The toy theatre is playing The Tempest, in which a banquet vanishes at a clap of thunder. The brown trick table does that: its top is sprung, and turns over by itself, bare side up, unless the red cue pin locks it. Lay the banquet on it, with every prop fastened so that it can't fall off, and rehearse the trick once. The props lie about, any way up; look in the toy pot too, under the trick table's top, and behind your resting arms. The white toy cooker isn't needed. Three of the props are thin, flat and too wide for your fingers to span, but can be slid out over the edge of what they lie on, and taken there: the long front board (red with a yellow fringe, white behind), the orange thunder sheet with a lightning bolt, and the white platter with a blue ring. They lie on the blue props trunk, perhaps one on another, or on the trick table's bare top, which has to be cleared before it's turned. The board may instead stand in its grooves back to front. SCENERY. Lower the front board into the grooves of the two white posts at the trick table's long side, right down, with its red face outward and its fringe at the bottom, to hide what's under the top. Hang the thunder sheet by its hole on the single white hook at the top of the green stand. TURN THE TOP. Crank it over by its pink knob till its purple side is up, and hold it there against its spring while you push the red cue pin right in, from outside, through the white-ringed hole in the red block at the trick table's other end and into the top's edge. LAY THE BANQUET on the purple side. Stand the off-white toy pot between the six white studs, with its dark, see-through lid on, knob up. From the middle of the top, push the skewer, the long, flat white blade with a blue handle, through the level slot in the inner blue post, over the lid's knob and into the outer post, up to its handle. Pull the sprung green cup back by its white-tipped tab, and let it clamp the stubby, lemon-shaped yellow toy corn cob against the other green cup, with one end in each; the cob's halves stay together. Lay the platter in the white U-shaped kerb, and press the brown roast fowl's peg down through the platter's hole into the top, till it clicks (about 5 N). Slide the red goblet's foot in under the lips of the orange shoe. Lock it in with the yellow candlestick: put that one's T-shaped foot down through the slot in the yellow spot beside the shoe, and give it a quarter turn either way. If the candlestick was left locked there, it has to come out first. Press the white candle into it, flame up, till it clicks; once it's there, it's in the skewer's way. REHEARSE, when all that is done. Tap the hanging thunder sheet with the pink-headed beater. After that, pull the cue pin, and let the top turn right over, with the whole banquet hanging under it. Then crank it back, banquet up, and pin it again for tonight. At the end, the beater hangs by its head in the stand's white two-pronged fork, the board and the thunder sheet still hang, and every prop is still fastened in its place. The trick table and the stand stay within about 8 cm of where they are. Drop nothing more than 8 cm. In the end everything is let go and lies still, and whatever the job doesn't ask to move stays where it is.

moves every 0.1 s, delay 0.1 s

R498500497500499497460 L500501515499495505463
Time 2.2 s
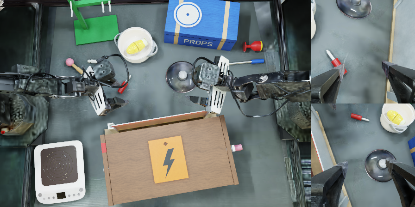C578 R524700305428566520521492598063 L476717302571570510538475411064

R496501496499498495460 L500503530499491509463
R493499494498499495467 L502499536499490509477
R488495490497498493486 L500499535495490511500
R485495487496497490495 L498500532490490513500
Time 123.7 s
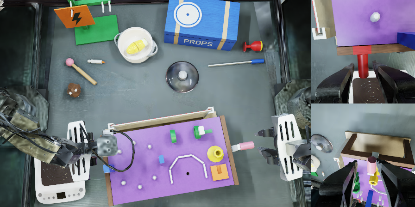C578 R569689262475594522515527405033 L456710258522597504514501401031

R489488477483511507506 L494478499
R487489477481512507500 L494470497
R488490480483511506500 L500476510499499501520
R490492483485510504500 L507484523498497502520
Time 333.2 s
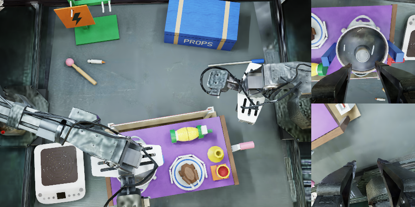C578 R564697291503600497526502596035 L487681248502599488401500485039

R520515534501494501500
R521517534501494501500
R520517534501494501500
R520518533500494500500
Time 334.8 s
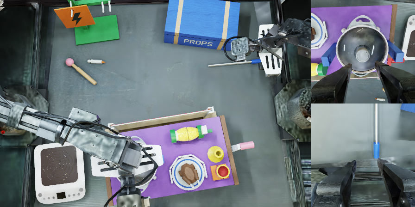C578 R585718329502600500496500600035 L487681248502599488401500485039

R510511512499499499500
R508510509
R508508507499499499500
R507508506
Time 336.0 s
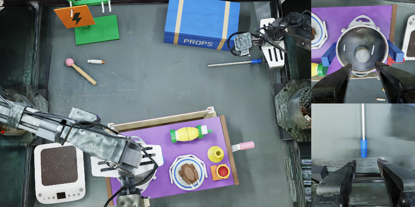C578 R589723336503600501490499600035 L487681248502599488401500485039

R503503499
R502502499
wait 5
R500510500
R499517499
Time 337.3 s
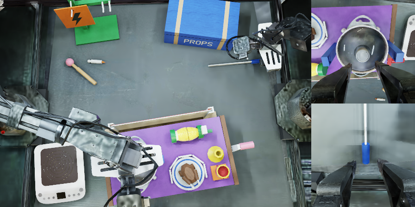C578 R590730335503600499491501600035 L487681248502599488401500485039

R498509500
R498506499
R499506499
R499507499
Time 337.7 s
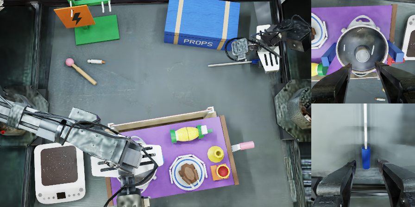C578 R590733335503600499491501600035 L487681248502599488401500485039

R499508499
R499506499
R499503500
hold
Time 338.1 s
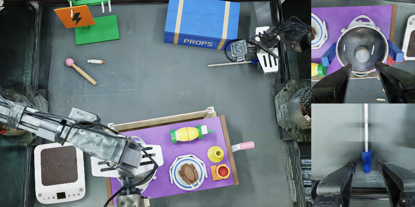C578 R590735335503600499491501600035 L487681248502599488401500485039

hold
hold
hold
hold
hold
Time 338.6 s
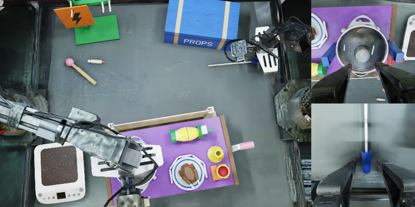C578 R590735335503600500491501600035 L487681248502599488401500485039

hold
hold
hold
R500499500500500501464
R500499500500500501464
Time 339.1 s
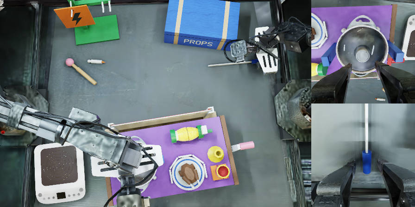C578 R590735335503600500491501600028 L487681248502599488401500485039

R500499500500500500479
R500499500500500500487
R500499501500500500487
R500499501500500500487
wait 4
R499499502
hold
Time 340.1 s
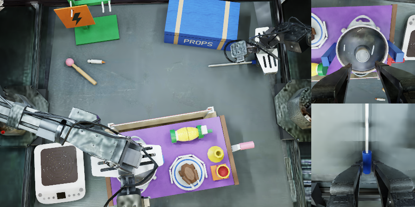C578 R590736335504600499491501600013 L487681248502599488401500485039

R499487501 L504491512495494497493
R499473501 L509481524491488492493
R492466496500502503490 L512477534489484490495
R483465492501503506490 L512479536490484489500
R483473492501502506490 L508487525492488493500
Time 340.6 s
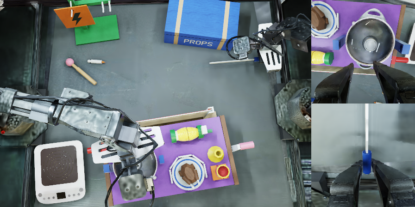C578 R588725334501600499493501600013 L490675257514597479405508470033

R480475489500503507490 L507489520492490493500
R476474488500504508490 L506490520492489493500
R474473486500504509490 L508489523492488492500
R472472486501504509490 L508489525492488492500
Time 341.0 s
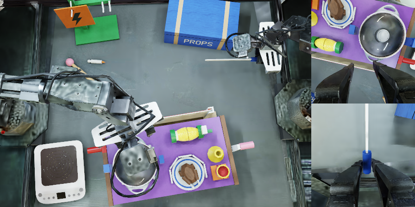C578 R582718330493600500496500600013 L493673264524593474410512459032

R472471486501505509490 L508490525492488492500
R472471486500504509490 L508492524492488493500
R472471486500504510490 L508493524492488493500
R472470486501505510490 L508492525491488492500
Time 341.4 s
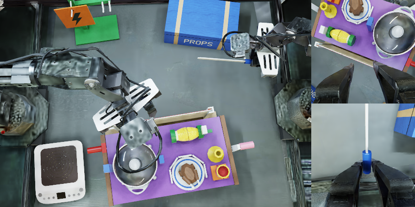C578 R573707324482598501502499600013 L496670273538587469419515444032

R473471486501505509490 L508492523492489492500
R471470486501504510490 L508492525492489492500
R471470485500504510490 L509493524492489492500
R472470486500504510490 L508494524492489493500
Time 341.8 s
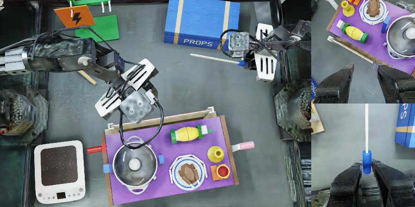C578 R565698319472596503508499600013 L498667280549581468427517433032

R472470486500504509490 L508495524492488493500
R471469486501504509490 L509495524491488492500
R472471486501504509490 L508494523492489492500
R481480492501502506490 L510494529490487491500
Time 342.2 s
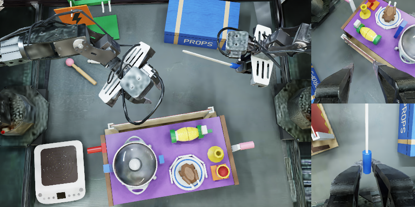C578 R557689314463593505514500599013 L501666289560573468439516422032

R489490497501500504490 L511494533489485490500
R494495501 L513494537488482489500
R495496501 L513495537488482489500
R496497501 L512497534489484490500
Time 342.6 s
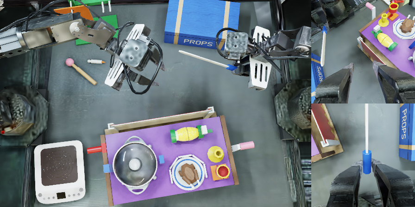C578 R554686312460591505514500599014 L505664300574561472456512411032

R496497502 L510498530490486491500
R496497501 L508500525491488493500
R497499500 L505503516494492496500
L504506513495494497500
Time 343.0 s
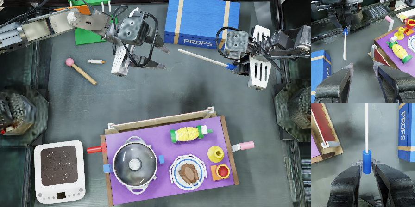C578 R553685312459591506514500599014 L509662309584549478472507404032

L505507512496495497500
L505508514496494498500
L504509512496495499500
L503508510496496499500
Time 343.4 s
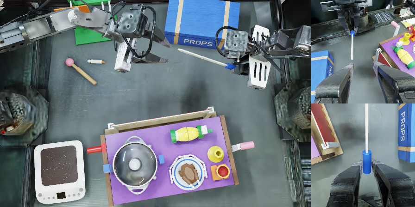C578 R553685312458591506514500599014 L510662313587545482477504403032

L503509511496496499500
L503508511496495499500
L503508510497495499500
L502508507498497500500
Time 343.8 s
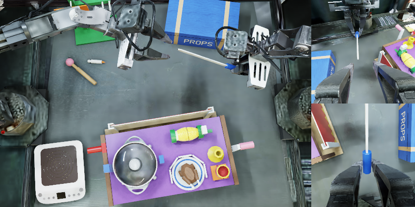C578 R553685312459591506515500599014 L511663316590541485483501402032

L501507504
L500507503
L501506502
L501506502
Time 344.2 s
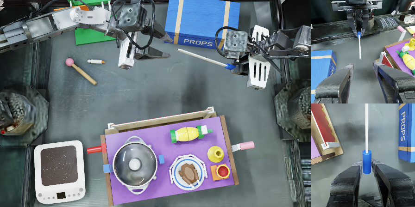C578 R553685312459591506514500599013 L511663316590541485483501401032

L501506502
L500504502
L500502502
L500502501
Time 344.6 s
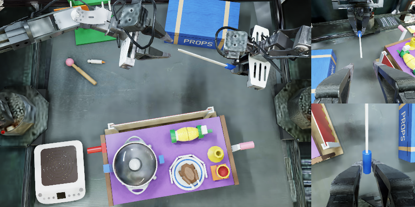C578 R553685312459591506514500599013 L511664317590542485484500401032

L500502500
hold
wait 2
L509502498
L519506497500500501500
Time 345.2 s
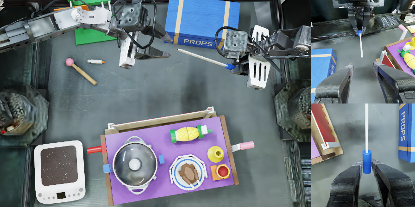C578 R553685312459591506514500599013 L512665317590542486484500401032

L525505495501500501500
L525501492
L520499493
L517498494501500500500
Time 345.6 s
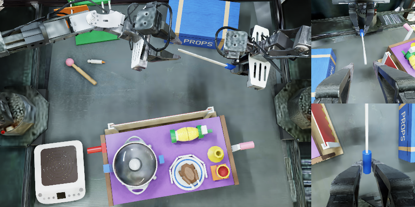C578 R553685312459591506514500599013 L518669317589544486485499401032

L515496496
L513496495
L510496496
L509495495
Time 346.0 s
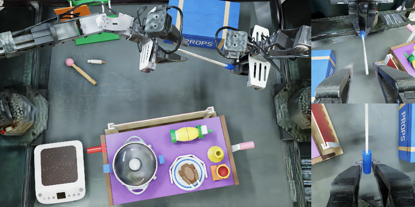C578 R553685312459591506514500599013 L522671317588546487486499401032

L510495495
L511495495
L510494495
L507493496
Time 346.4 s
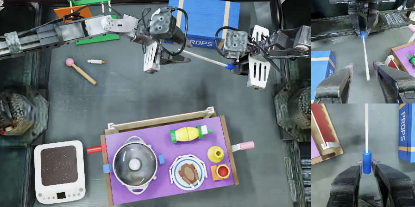C578 R553685312459591506514500599013 L525672316588546487486500401032

L505492496
L504491496
L503490496
L503491496
L503491496
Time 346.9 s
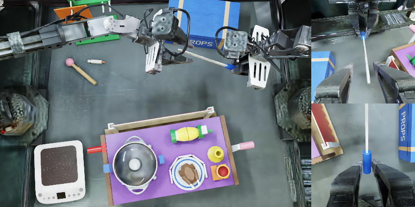C578 R553685312459591506514500599013 L526672316588546487486500401032

L502493496
L501495498
L500496499
L500497500
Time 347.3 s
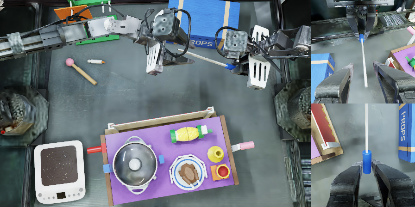C578 R553685312459591506514500599013 L526671315588545487485500401032

L500498501
L500498500
L499498500
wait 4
L500499500500500500468
L500499500500500500468
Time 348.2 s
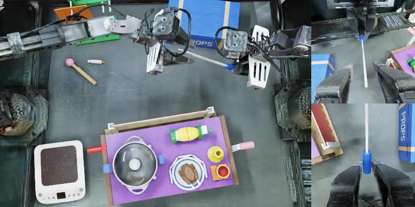C578 R553685312459591506514500599013 L526671315589544487485500401025

L500500500500500500483
hold
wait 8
R501500501500500500522
R500500500500500500522
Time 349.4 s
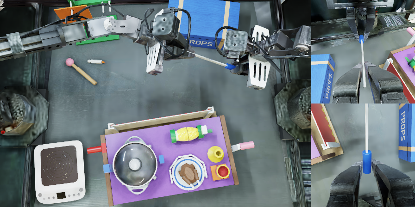C578 R553685312459591506515500599015 L526670315589544487485500401003

R500500500500501500517
hold
hold
hold
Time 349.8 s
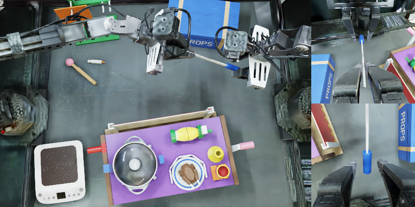C578 R553685312459591506514500599034 L526670315589544487485500401003

hold
hold
hold
L500500499493497501499
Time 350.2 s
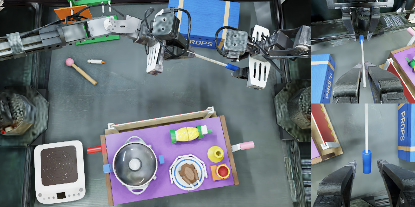C578 R553685312459591506515500599034 L526670315589544487485500401003

L500500500486493502499
L500500501482491503499
L500500500481491504499
L500500501481490504499
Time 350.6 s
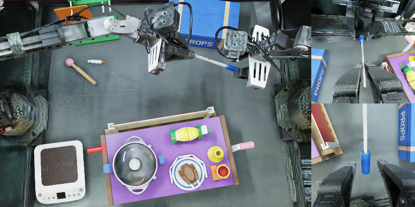C578 R553685312459591506515500599034 L526670315589544486494482402003

L501499502482490503499
L501500502482490503499
L501500503482490503499
L501500504481490503499
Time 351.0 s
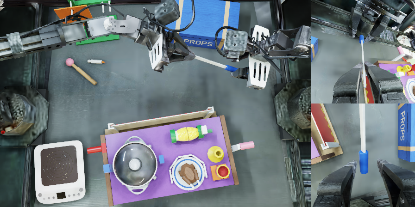C578 R553685312459591506515500599034 L526670314588545486507458410003

L500500503481490503499
L501501504481490503499
L501501505481490504499
L500502506482490504499
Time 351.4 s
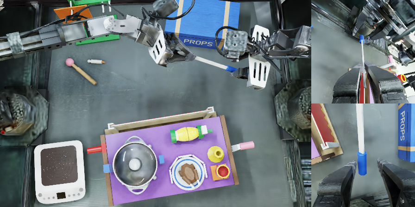C578 R553685312459591506515500599034 L526670313589544486520437425003

L500503506482490504499
L501503506482490504499
L501503506481490504499
L501503505482490504499
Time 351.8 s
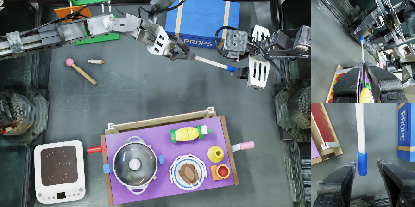C578 R553685312459591506515500599034 L526669313589544486531422446003

L501504506482490504499
L501504506482490504499
L501504506481490504499
L501504506481490504499
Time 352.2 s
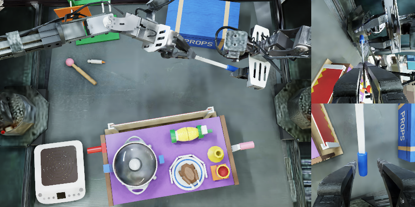C578 R553685312459591506515500599034 L526668314589544486540412475003

L501506506481490504499
L501507505489494503499
L501508506496497502499
L501509505
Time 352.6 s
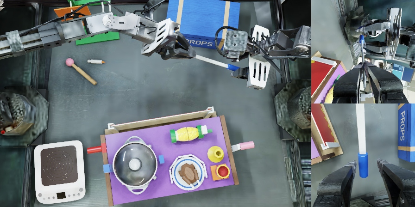C578 R553685312459591506515500599034 L526668314589544486543410492003

L501509505
L500508505
L500508506
L500508504
L500506503
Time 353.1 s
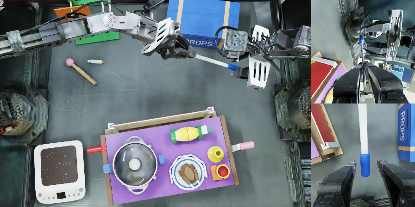C578 R553685312459591506515500599034 L527669314589544486543410493003

L500504501
hold
L500502501
hold
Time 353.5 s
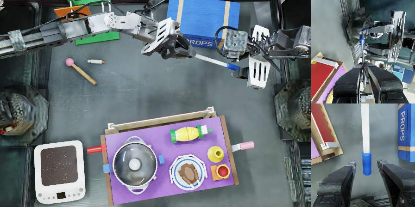C578 R553685312459591506515500599034 L527670315588545487544410493003

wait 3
R500501500500500500494
R499502500500500500494
R499502500500499500468
R500502500500500500471
R500502500500500499485
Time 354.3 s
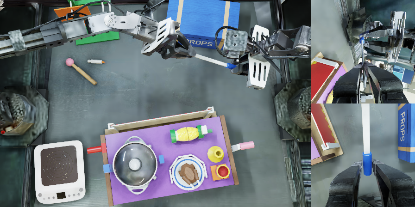C578 R553685312458591506515500599013 L527670315588545486544411493003

R500502500500500499487
R500503500499500499487
R500503500500500499487
R500503500
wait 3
